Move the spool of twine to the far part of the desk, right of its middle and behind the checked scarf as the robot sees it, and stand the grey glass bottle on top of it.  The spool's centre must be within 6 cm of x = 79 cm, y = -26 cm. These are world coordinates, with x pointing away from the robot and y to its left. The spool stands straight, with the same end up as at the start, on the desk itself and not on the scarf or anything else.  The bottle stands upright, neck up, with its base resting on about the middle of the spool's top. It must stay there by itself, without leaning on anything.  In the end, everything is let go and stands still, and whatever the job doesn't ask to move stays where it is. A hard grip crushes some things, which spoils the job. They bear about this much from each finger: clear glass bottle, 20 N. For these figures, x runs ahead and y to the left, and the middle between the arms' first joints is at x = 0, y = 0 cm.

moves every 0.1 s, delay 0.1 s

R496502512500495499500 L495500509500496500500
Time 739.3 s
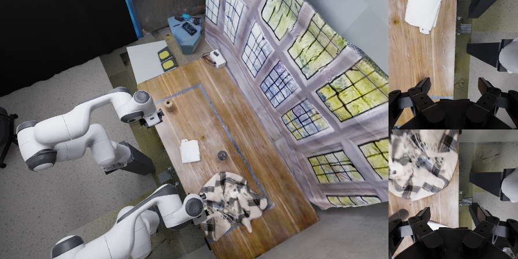C574 R497794234497600501410498456085e392709181 L437795347497600498412497453085e335709292

R492504524500491498500 L490500517500493500500
R486507542500486497500 L482500528500490500500
R484509548500482496500 L479500530500488500500
R482510558500479495500 L473500533500486500500
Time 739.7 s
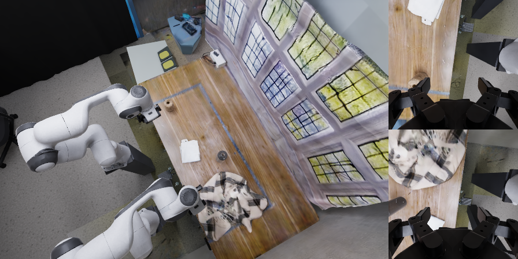C574 R492796248502600501421502438085e395707180 L430795357497600498420496441085e336709290

R481511562499477495500 L470500534500484500500
R480511565499477495500 L465500534500483500500
R481510565500477495500 L462500533500483501500
R481510563500476495500 L460500530500483501500
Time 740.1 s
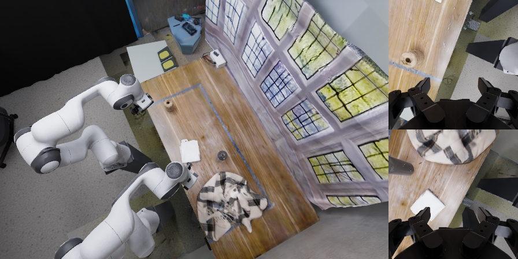C574 R483800275509600502448507415085e404704185 L416795371498600497437496422085e337709286

R480510563500476495500 L458499528500483500500
R481510564499477495500 L458499524500484500500
R482510564499477494500 L457499520500484500500
R482510564499476494500 L461500515500485501500
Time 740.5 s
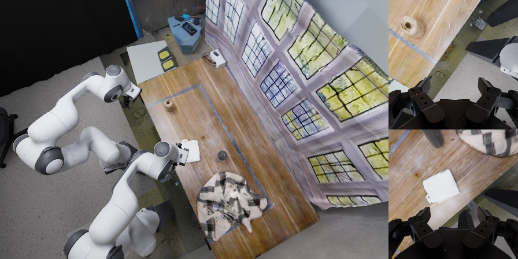C574 R474804302516599506483509402085e415701198 L399795381499600497459496409085e339710282

R481511565500476495500 L464500513500487500500
R481510564500477495500 L471500509500490500500
R481510565499477495500 L475500507500491500500
R480510565499477494500 L487500503500495501500
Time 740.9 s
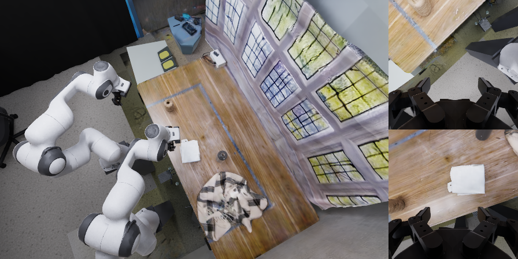C574 R465809329520597513520509402085e427703215 L386795386500600497475497403085e340711279

R481510566499477494500 L496500501
R482510565500476494500 L501499499
R481510565500476495500
R482512565499476495500
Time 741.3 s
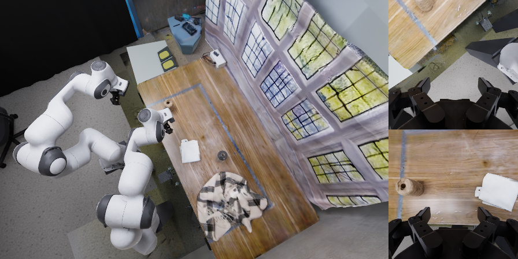C574 R457812352523596519550506414085e436709231 L385795386499600497476497403085e340711279

R482515566499477494500
R486521564499483496500
R489524561500488497500
R495526550499494498500
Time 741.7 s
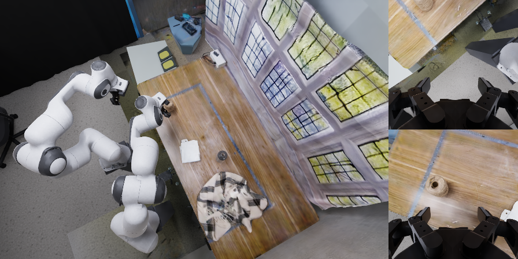C574 R449820379522594526574501432085e443723250 L385795386499600496476496403085e340711279

R497526541
R500521527
R501516519
R502507508
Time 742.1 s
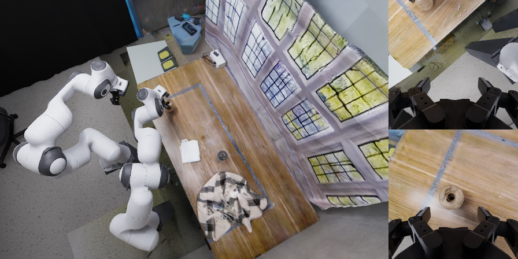C574 R448830394522594526576500435085e443738263 L385795386499600496476496403085e340711279

R501501503
hold
hold
hold
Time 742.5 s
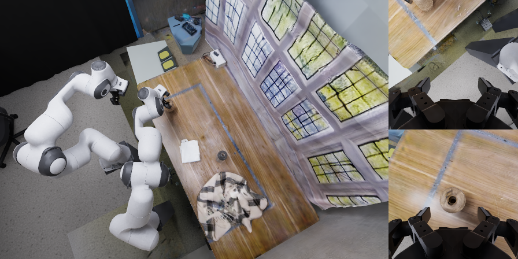C574 R448831395522594526576500435085e443741265 L385795386499600496476496403085e340711279

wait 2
R501508502
R503516504
R505526508
R506528510
R505527509
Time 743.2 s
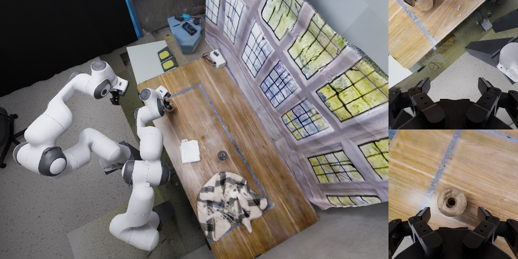C574 R450841397522594525576500435085e443746268 L385795386499600496476496403085e340711279

R504525509
R503519507
R503514506
R502505503
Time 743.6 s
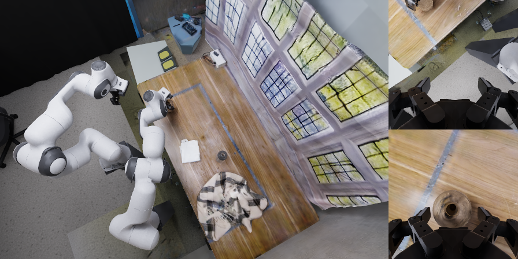C574 R452850399522594525576500435085e443753271 L385795386499600496476496403085e340711279

R501500502
hold
hold
hold
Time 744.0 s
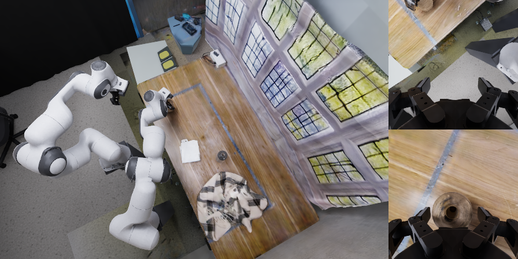C574 R452850400522594525576500435085e443754271 L385795386499600496476496403085e340711279

hold
R500500500500500500460
R500500500500500500460
R500500500500500500460
R500500500500500500460
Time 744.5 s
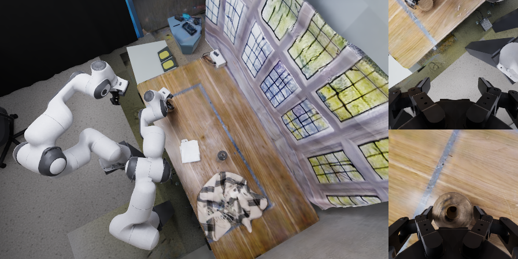C574 R452849400522594526576500435064e443754271 L385795386499600496476496403085e340711279

R500501500500500500460
R500501500500500500460
R500501500500500500460
hold
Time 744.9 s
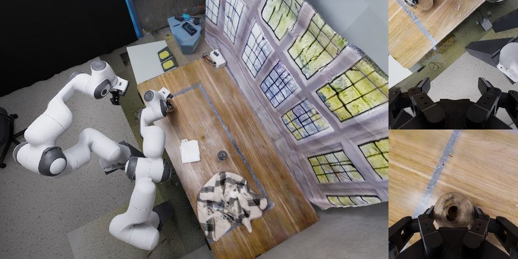C574 R452849400522594526576500435064e443753271 L385795386499600496476496403085e340711279

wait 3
R500489500
R500477500
R505458496
R508449492
R524453481500501501490
R536460473500502501490
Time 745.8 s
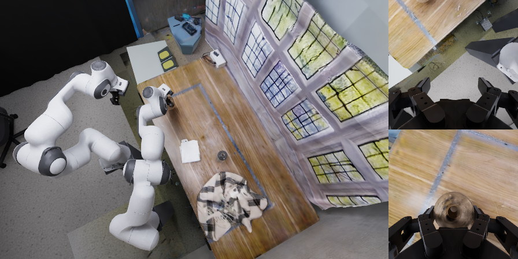C574 R456831397523594526575500434064e445743265 L385795386499600496476496403085e340711279

R549476464500503501490
R551486462500504500490
R551498461500504500490
R551498463501504500490
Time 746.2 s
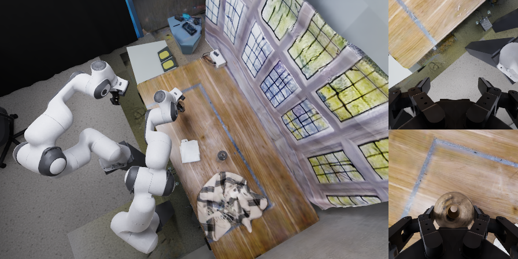C574 R479826382525594523571499429064e452731255 L385795386499600496476496403085e340711279

R552496463501504501490
R552496462501504500490
R552497462500504500490
R551497463500504500490
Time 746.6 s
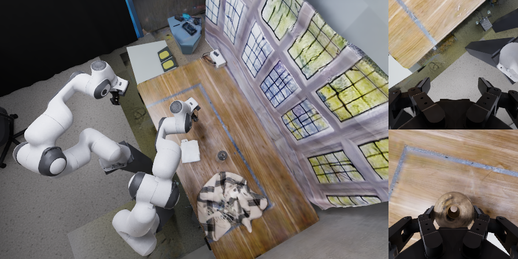C574 R502825366526594522566499424064e458726246 L385795386499600496476496403085e340711279

R551496464500504501490
R552496464501504500490
R552497463501504500490
R552497463501504500490
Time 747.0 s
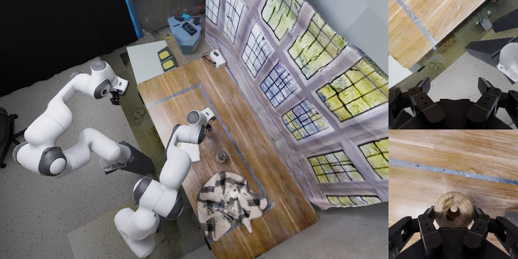C574 R523825352527594520561500421064e463724239 L385795386499600496476496403085e340711279

R551497464500504500490
R552496463500504500490
R550497463500504500490
R551497463501504500490
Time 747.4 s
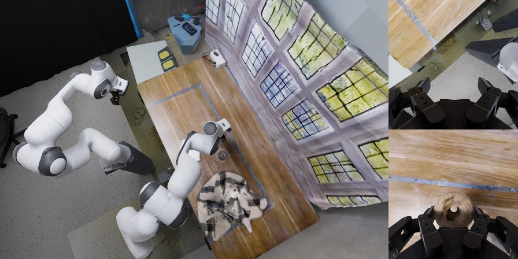C574 R548825333528594518554500416064e469724232 L385795386499600496476496403085e340711279

R551498462501504500490
R550497462501503500490
R549497460500504500490
R548497460500504500490
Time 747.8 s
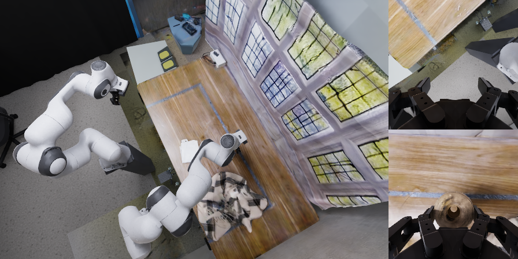C574 R570825316530594517549500413064e475726226 L385795386499600496476496403085e340711279

R546498458500503500490
R546497457
R545506456
R543514459
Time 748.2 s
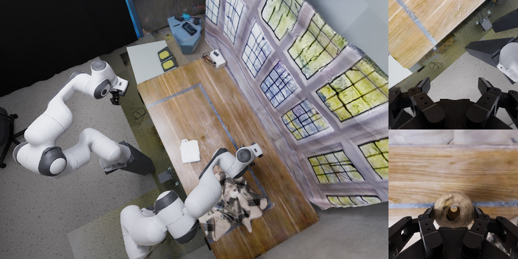C574 R590826296531594515546499411064e482730221 L385795386499600496476496403085e340711279

R532531471
R524539481
R512539494
R507533498
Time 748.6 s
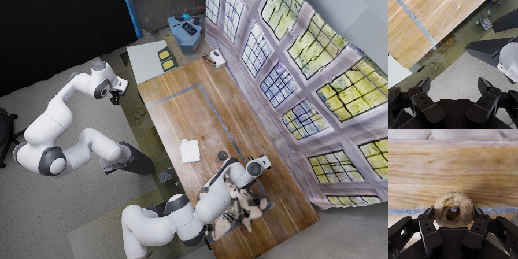C574 R600843286530594516546500411064e490739218 L385795386499600496476496403085e340711279

R503520501
R501513501
R502503501
R500500500
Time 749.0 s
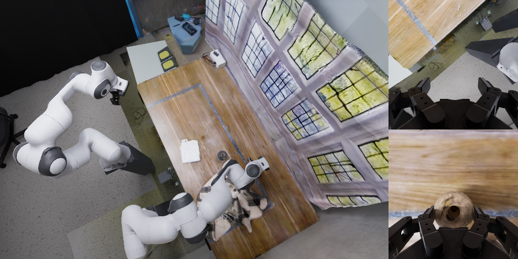C574 R601850286530594516546500411064e493743219 L385795386499600496476496403085e340711279

hold
hold
hold
R499500500500500500521
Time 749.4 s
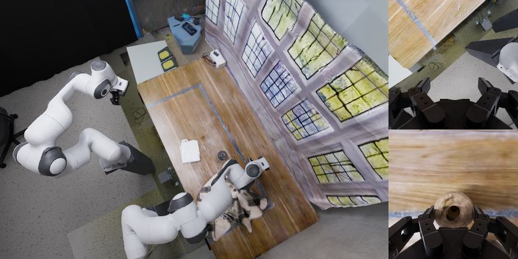C574 R601850286530594516546500411064e493743219 L385795386499600496476496403085e340711279

R499500500500500500521
R499500500500500500521
R501498500500500500513
R501498500
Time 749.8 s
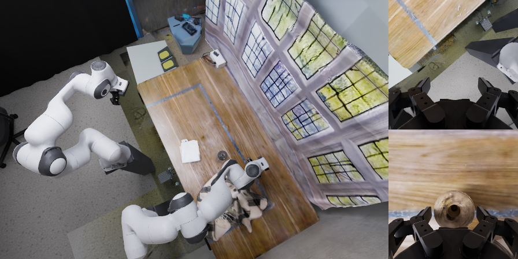C574 R600850286530594516546500411085e493743219 L385795386499600496476496403085e340711279

hold
hold
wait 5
R496488498
R493477496
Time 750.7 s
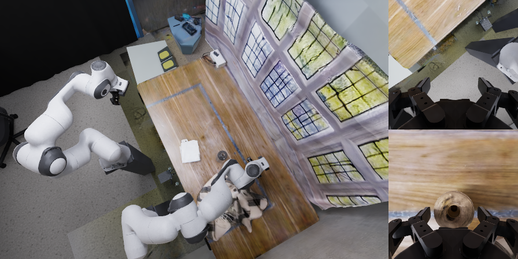C574 R600849286530594516546500411085e491741218 L385795386499600496476496403085e340711279

R487461493
R483455491
R476449492
R471446493
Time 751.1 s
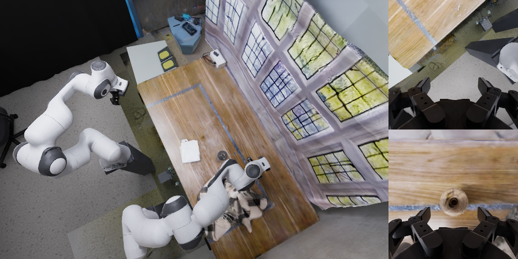C574 R594830283530594516546500411085e483729215 L385795386499600496476496403085e340711279

R457455502
R447466509
R439487519
R440496523
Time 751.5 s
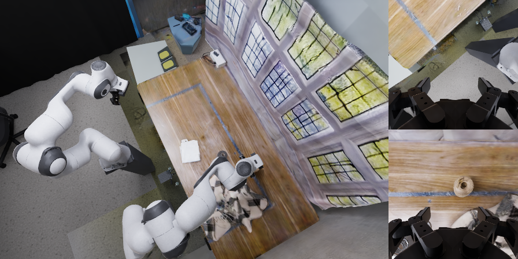C574 R577815285530594515547500412085e470716213 L385795386499600496476496403085e340711279

R442504525
R445504523
R454503519
R461503516
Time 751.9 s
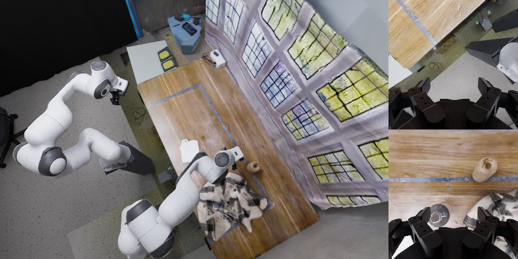C574 R550815297529594516547500412085e456709214 L385795386499600496476496403085e340711279

R474502511
R481501508
R492500503
R498501501
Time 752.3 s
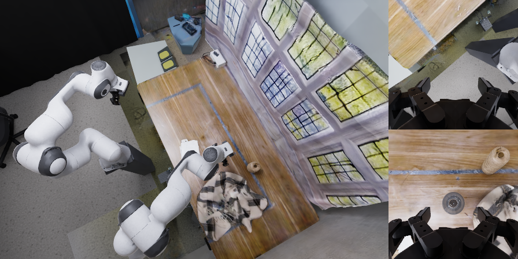C574 R542816301530594516547500412085e452707215 L385795386499600496476496403085e340711279

hold
hold
hold
hold
hold
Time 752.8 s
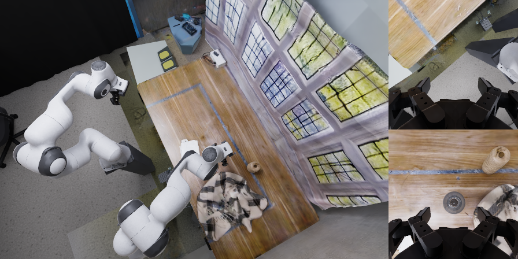C574 R542816301530594516546500411085e452707215 L385795386499600496476496403085e340711279

hold
hold
hold
R502508501500501500460
R505515502500501500460
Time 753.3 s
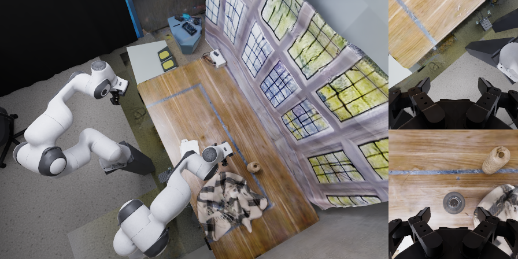C574 R542816301530594516546500411083e453708215 L385795386499600496476496403085e340711279

R508522503500500500464
R510523504501500500475
R508517503500500499484
R506513503500500499494
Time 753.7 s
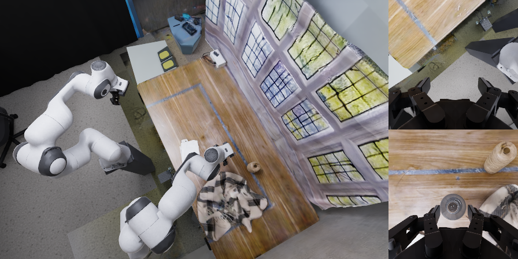C574 R545825302530594516546501411048e458710217 L385795386499600496476496403085e340711279

R503504502
R502501501
hold
hold
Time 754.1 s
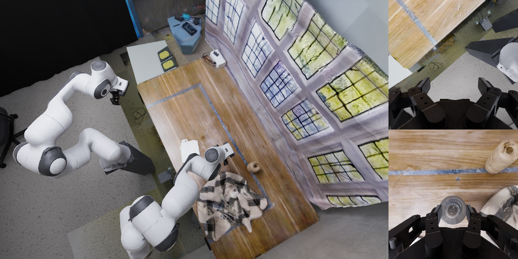C574 R546828302531594516546500411045e461712218 L385795386499600496476496403085e340711279

R500499500500500500480
R500499500500500500480
R500499500500500500484
R500499500500500500494
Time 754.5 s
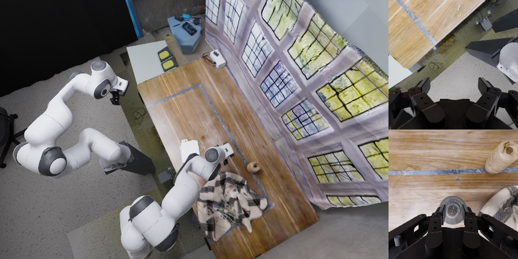C574 R546828302531594516546500411025e460712218 L385795386499600496476496403085e340711279

hold
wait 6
R500489500
R500478500
R500462500
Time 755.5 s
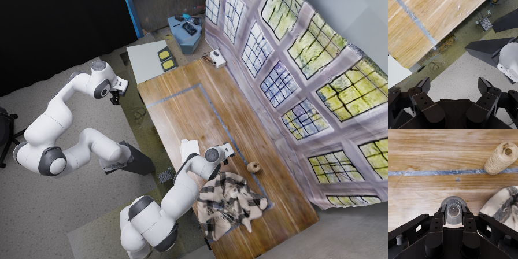C574 R546825302531594516546500411025e459711218 L385795386499600496476496403085e340711279

R499456500
R506452498
R512451496
R518462494
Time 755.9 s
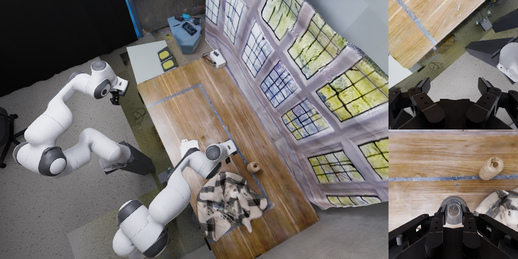C574 R548803302531594516546500411025e451707214 L385795386499600496476496403085e340711279

R519473494
R511490497
R505498500
R499503501
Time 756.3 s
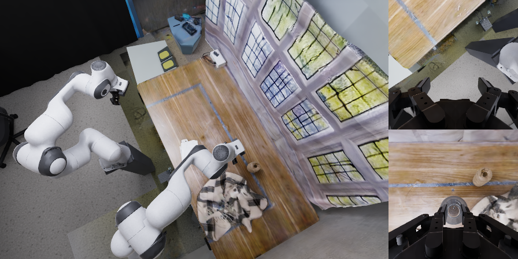C574 R553796300531594516546500411025e450706213 L385795386499600496476496403085e340711279

hold
hold
hold
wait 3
R513498496
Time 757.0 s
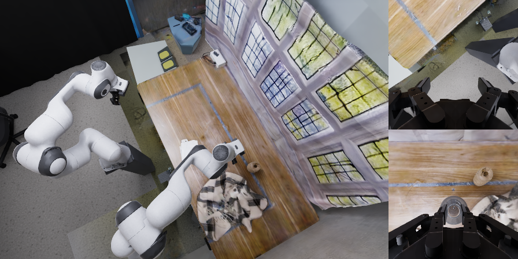C574 R553796300531594516546500411025e451707213 L385795386499600496476496403085e340711279

R526497492
R543495487
R548495486
R554493485
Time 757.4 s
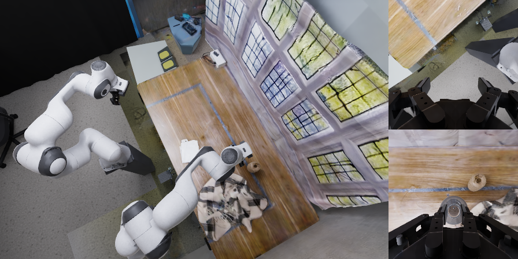C574 R565795296531594516545500411025e457709213 L385795386499600496476496403085e340711279

R557492483
R558492483
R556493484
R544502489
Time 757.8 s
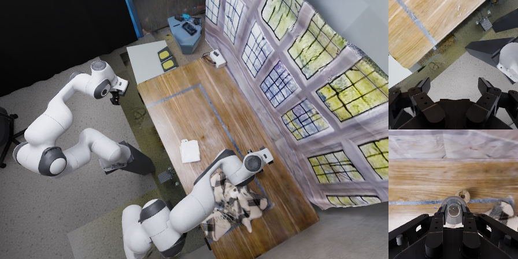C574 R589792288531594516545500411025e470717214 L385795386499600496476496403085e340711279

R535510491
R517517496
R507517499
R500513501
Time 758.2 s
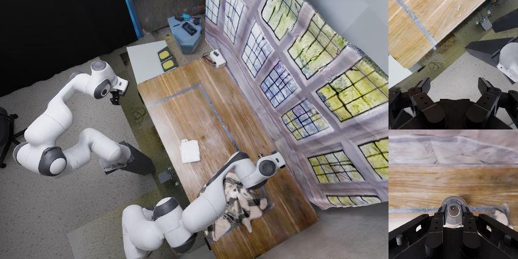C574 R601798284530594516546501411025e480725215 L385795386499600496476496403085e340711279

R500510501
R501507500
R500507500
R500504500
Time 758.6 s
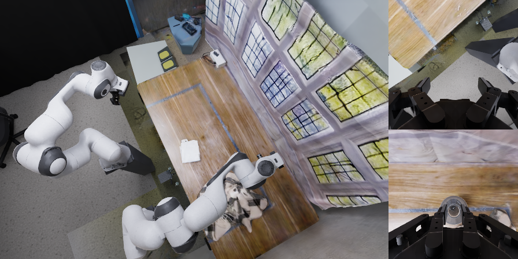C574 R601801284530594516546501411025e480725215 L385795386499600496476496403085e340711279

R500502500
hold
hold
R500500500499500500540
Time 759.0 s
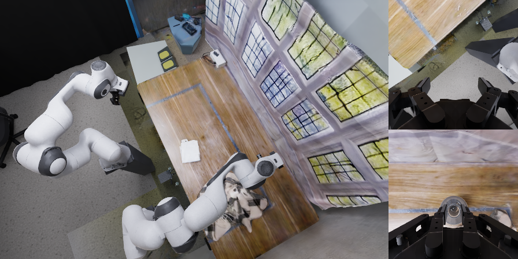C574 R601802284531594516546501411025e480725215 L385795386499600496476496403085e340711279

R500500500500500500540
R498493499500500501540
R495485498500500501540
R489473495500500500538
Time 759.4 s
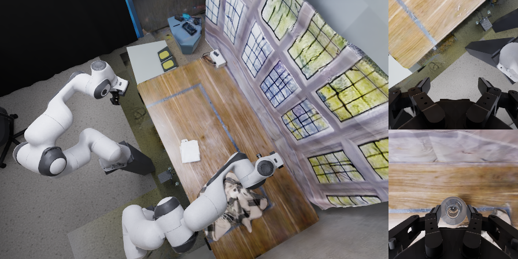C574 R601800284530594516545500411052e479725215 L385795386499600496476496403085e340711279

R485468494500499500528
R480467490500499501519
R479468489500500501510
R481475491
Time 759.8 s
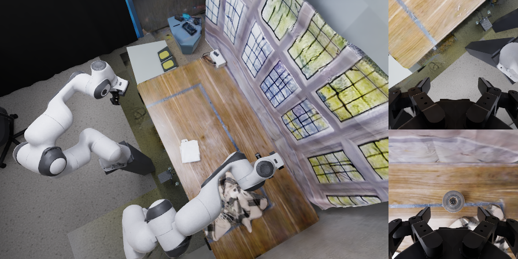C574 R595787281530594515545500411085e473718213 L385795386499600496476496403085e340711279

R483483493
R491494497
R497499498
hold
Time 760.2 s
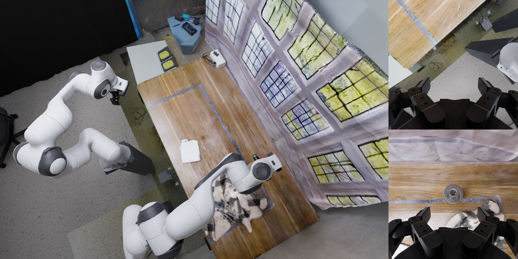C574 R590780279531594515545500411085e466713211 L385795386499600496476496403085e340711279

hold
hold
hold
hold
hold
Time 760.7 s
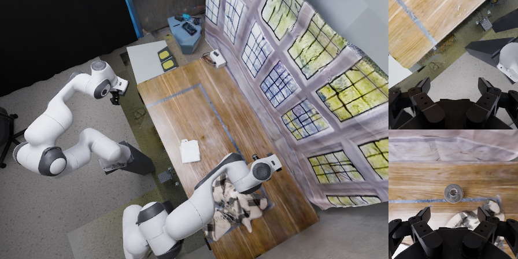C574 R590780279530594515545500411085e466713211 L385795386499600496476496403085e340711279

hold
hold
hold
hold
